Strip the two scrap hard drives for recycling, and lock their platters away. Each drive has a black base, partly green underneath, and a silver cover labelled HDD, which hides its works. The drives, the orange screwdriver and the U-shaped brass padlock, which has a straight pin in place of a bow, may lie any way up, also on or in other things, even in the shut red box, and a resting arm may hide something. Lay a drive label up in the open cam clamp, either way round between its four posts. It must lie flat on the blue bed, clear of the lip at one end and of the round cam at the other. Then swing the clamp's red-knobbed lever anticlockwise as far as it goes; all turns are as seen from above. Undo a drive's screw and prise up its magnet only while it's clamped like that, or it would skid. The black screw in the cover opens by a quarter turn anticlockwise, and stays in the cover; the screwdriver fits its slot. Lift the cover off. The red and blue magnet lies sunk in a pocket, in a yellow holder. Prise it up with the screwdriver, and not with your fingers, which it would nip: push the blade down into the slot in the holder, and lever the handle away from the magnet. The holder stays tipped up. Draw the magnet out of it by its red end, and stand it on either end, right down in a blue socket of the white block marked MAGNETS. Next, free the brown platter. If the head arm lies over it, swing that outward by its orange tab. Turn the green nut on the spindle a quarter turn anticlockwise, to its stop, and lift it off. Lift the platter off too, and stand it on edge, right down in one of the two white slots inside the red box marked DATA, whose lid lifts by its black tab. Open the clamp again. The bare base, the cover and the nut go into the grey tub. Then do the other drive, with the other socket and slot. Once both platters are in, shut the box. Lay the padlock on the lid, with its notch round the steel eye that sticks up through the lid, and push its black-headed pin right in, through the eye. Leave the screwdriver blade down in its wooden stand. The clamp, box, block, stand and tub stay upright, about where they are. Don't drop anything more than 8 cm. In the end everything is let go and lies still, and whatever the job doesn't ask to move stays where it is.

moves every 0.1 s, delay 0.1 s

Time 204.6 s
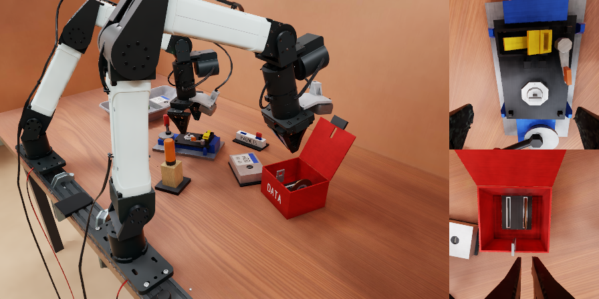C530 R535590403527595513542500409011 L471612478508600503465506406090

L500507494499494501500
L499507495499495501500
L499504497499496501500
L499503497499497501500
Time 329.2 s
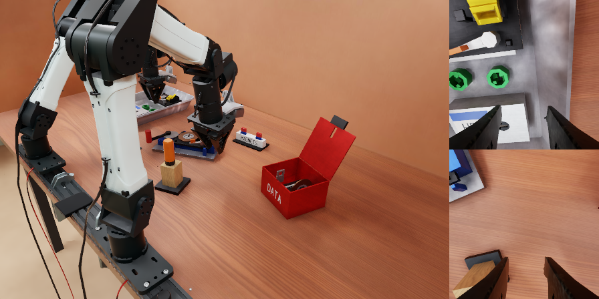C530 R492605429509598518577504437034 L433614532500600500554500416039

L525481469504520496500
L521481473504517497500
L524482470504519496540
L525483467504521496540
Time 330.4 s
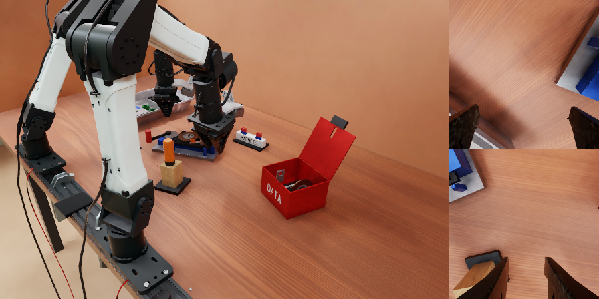C530 R492605429509598518577504437034 L451612504503600502500502400079

L528478470504520494500
L526477474504518493500
L528482471503519494500
L529487469503520495500
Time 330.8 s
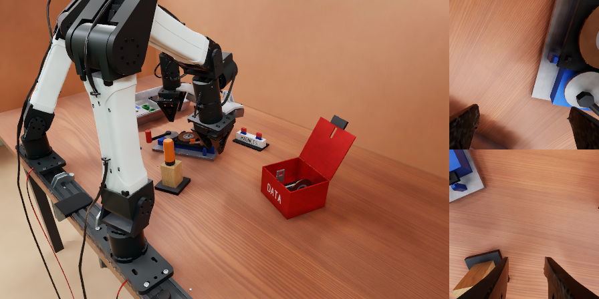C530 R492605429509598518577504437034 L458612494504600503480503402079

L528489471502518496500
L529488470502518496500
L528488473502517496500
L524492473501516497500
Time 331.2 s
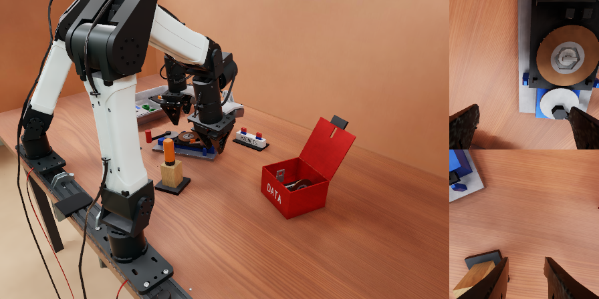C530 R492605429509598518577504437034 L464610487507600503464506407079

L518494479501513498500
L513499483500510499500
L510501486500508499500
L509503486500507500500
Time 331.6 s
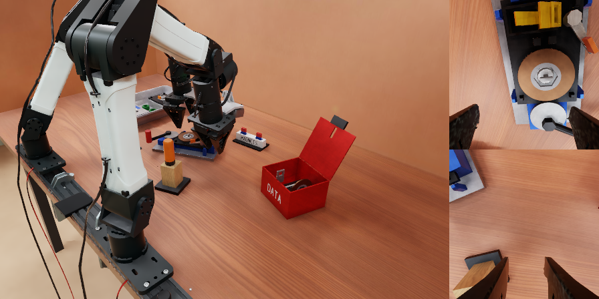C530 R492605429509598518577504437034 L467611482507600503455506411079

L508504486500507500500
L508505488500506500500
L507505489500505499500
L506505489500505500500
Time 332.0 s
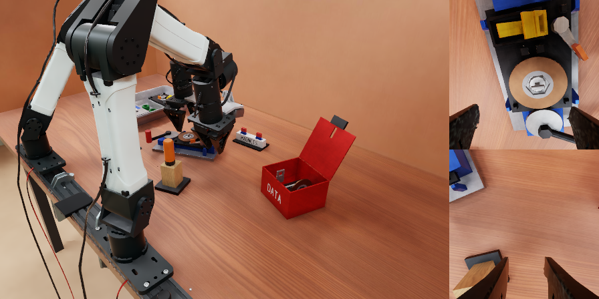C530 R492605429509598518577504437034 L468612479507600503450506413079

L504506488499505501500
L502506488499504501500
L502505490499503501500
L502503492
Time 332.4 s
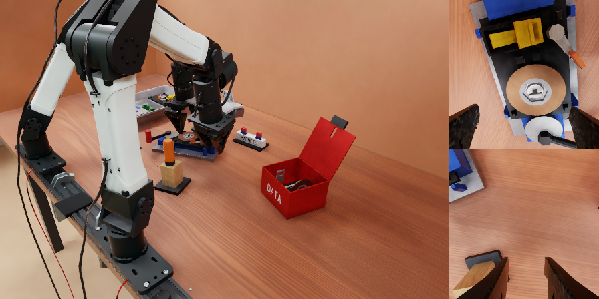C530 R492605429509598518577504437034 L469613478507600503448506415079

L502502492
L502502492
L502501493
L502501494
L501501496
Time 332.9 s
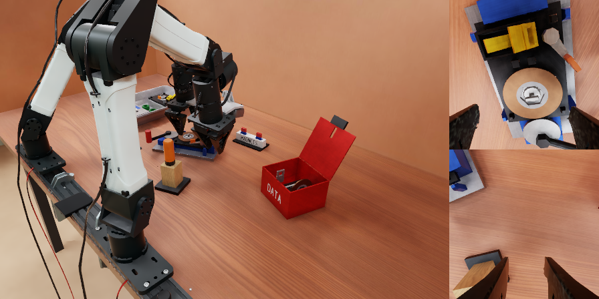C530 R492605429509598518577504437034 L469614477506600502447505415079

L501500498
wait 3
L500505499500501501500
L499509499500501503500
L498512499499501504500
L499510500
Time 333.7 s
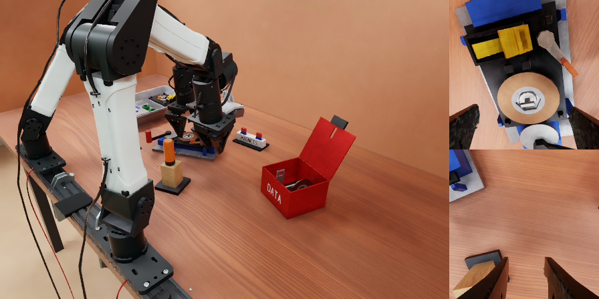C530 R492605429509598518577504437034 L469618476503600501446502416079

L501506501
L501504501500500500500
L500506501
L500508500500500502500
